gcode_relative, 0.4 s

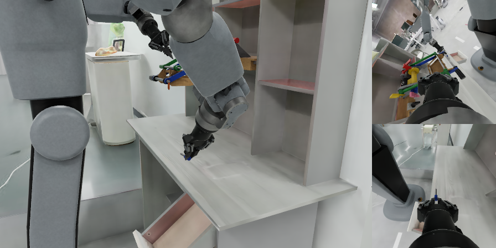R 345 -153 70, -4 62 -78, 100 7 0, 12. L 407 141 353, 22 -76 -61, -70 32 -64, 0. Camera 25 -881 410, 38 88 -28, 92 -40 0

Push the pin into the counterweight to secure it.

T1 G91 G1 X0.0 Y0.0 Z0.0 A0.0 B0.0 C0.0 S0.0
T2 G91 G1 X3.8 Y-0.6 Z-7.9
